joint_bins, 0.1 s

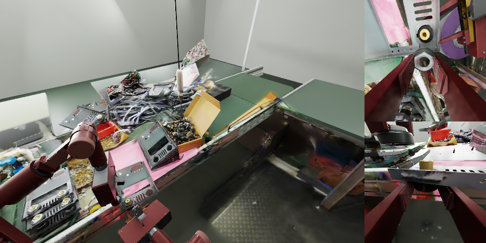R joints 116 -98 -133 -83 11 25 -2, 449 205 -4, 65 70 -27, 71 -70 -9, 38. L joints 22 70 -38 -102 -69 118 1, 450 248 66, -11 -6 -99, -93 -35 12, 26. Base. Camera 139 0 638, 81 -1 -59, -1 -100 0

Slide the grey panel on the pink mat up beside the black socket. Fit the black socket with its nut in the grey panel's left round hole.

128 129 127 129 128 121 128 0 128 128 128 128 128 128 128 0 128 128 128
